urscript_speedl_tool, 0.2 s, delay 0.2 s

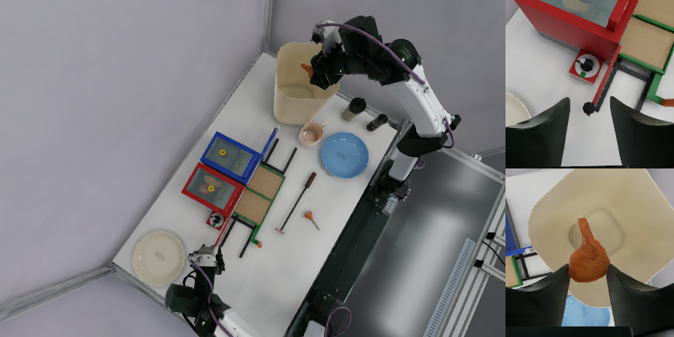R 200 667 422, -53 72 45, 65 0 76, 44. L -142 833 -119, 2 50 86, 100 0 -2, 50. Camera 986, 0 98 18, 100 0 0

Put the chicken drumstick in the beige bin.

speedl(in_tool([-0.009, 0.003, 0.009, 0.00, 0.01, 0.00]), a=5) # right
rq_move(255) # right
speedl(in_tool([0.000, 0.000, 0.000, 0.00, 0.00, 0.00]), a=5) # left
rq_move(108) # left
